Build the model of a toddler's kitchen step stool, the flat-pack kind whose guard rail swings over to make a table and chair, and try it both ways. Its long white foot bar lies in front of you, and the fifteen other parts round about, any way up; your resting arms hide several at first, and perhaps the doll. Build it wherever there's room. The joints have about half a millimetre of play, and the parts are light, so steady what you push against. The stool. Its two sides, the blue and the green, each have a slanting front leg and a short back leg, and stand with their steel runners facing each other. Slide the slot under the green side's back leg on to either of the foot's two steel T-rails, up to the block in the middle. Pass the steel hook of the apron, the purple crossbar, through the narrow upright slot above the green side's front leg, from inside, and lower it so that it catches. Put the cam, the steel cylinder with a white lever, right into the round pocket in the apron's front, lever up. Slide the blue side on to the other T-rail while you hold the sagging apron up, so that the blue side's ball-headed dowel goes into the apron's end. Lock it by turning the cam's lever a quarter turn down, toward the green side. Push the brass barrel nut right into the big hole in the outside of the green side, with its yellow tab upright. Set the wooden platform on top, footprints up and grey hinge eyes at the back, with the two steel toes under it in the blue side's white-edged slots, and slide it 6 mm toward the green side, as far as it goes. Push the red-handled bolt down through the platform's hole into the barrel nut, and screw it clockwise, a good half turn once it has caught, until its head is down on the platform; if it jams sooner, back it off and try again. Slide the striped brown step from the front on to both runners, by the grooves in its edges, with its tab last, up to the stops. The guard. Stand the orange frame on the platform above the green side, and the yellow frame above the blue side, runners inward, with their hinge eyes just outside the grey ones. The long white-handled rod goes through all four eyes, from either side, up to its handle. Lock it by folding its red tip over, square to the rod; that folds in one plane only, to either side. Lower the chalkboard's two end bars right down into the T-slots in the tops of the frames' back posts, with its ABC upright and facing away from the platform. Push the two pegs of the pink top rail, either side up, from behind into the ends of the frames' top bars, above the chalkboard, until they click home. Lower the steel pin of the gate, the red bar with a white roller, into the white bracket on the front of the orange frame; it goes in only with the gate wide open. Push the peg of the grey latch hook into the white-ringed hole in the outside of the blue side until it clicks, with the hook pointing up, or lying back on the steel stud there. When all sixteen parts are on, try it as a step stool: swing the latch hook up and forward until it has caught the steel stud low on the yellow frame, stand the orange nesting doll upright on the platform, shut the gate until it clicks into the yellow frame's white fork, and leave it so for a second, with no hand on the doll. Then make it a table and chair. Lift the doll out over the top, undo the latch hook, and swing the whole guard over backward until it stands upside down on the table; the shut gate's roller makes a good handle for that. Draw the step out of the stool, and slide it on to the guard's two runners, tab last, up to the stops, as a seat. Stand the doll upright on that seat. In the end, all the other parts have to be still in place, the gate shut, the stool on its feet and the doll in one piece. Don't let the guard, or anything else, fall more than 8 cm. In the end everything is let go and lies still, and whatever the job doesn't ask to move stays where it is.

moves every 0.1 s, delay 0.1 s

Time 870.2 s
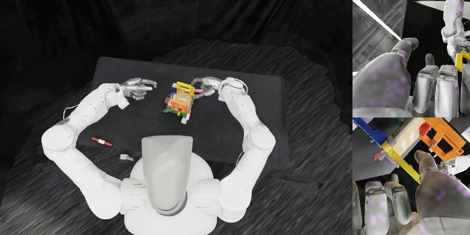C572 R523782381428565475523488403057e584730298 L469739368592477469538571560030e386706294

R509490506500503500500
R509490506501503500500
R508492505
R508492505501503500500
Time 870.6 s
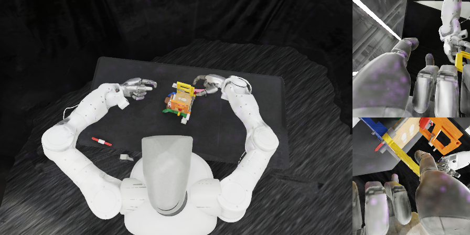C572 R526778383427565478519488402057e586729297 L469739368592477469538571560030e386706294

R509491506501504501500
R510491507502504501500
R509491507502504500500
R509491507501504500500
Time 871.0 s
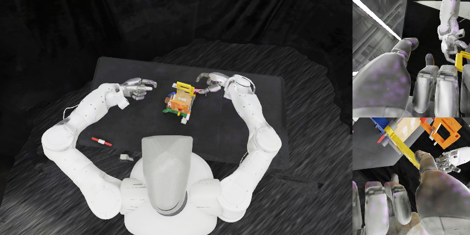C572 R530775385426565483514490401057e588728296 L469739368592477469538571560030e386706294

R510491507501504500500
R510491507501504500500
R509492509502506500500
R509494510503508500500
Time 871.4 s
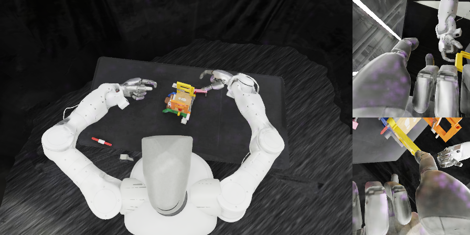C572 R534771388425565489508492401057e590726294 L469739368592477469538571560030e386706294

R510495509503509501500
R509496508503508501500
R503503506503508500500
R497510505503510500500
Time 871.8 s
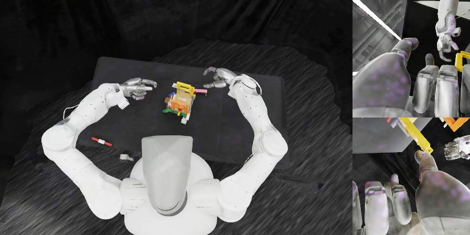C572 R537769391424565501496497400057e593727292 L469739368592477469538571560030e386706294

R496513503503510501500
R498509502502507501500
R497508501501504500500
R495508500501503500500
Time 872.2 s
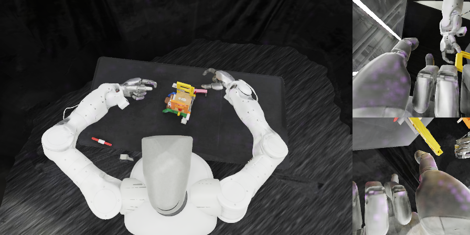C572 R536773393425564512484501401057e594729289 L469739368592477469538571560030e386706294

R495508499501503500500
R496508500
R496507500501502500500
R496506499
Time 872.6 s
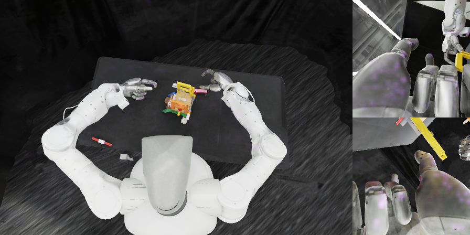C572 R534776393425564516481502402057e593731289 L469739368592477469538571560030e386706294

R497506499500502500500
R497506500
R497505500501502500500
R498504500
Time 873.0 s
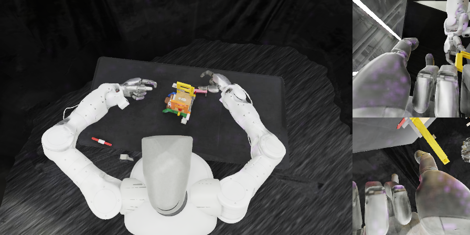C572 R532779392425564518478503402057e593732289 L469739368592477469538571560030e386706294

R498504499
R498504500
R499503500500501500500
R499503500
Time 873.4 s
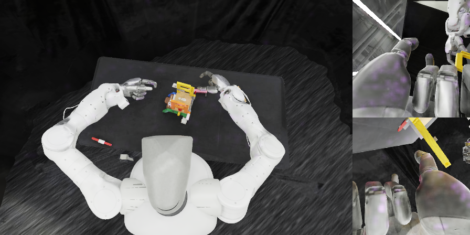C572 R532780392426564519478503403057e592733289 L469739368592477469538571560030e386706294

R499503500
R498503499
R498504499500501500500
R498504500
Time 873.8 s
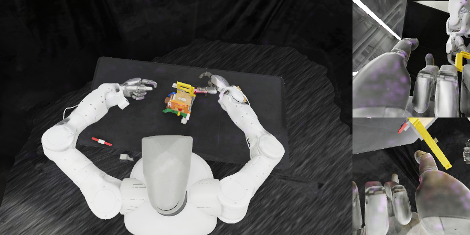C572 R531781392426564520477504403057e592734289 L469739368592477469538571560030e386706294

R498503500500501500500
R499503499
R499504499
R499503500501501500500
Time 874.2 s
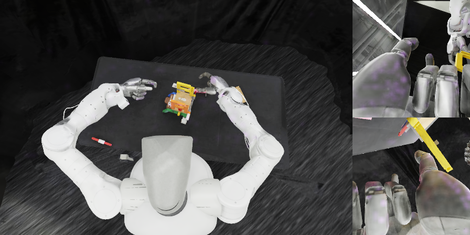C572 R530782392426564521476504403057e592734289 L469739368592477469538571560030e386706294

hold
hold
hold
hold
